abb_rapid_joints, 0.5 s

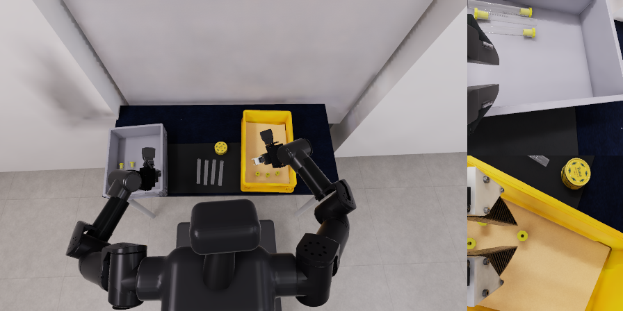R joints -43 -34 50 -77 -71 63 -21, 551 -191 106, 35 14 -93, 36 -93 0, 35. L joints -14 46 -25 -99 76 56 51, 468 371 147, 47 25 -85, 7 -97 -24, 25. Camera 21 -29 1385, 39 -1 -92, -1 -100 1
T_ROB_R: MoveAbsJ [-43.0,-34.1,50.0,-77.0,-70.9,63.3,-20.7], vmax, fine, tool0;
T_ROB_R: g_MoveTo 35.1;
T_ROB_L: MoveAbsJ [-14.3,45.8,-24.5,-98.7,75.8,56.1,51.1], vmax, fine, tool0;
T_ROB_L: g_MoveTo 24.8;

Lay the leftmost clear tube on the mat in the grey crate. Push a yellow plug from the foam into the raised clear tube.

T_ROB_R: g_MoveTo 35.6;
T_ROB_L: MoveAbsJ [-12.2,34.7,-28.4,-101.6,75.5,52.1,55.5], vmax, fine, tool0;
T_ROB_L: g_MoveTo 25.0;
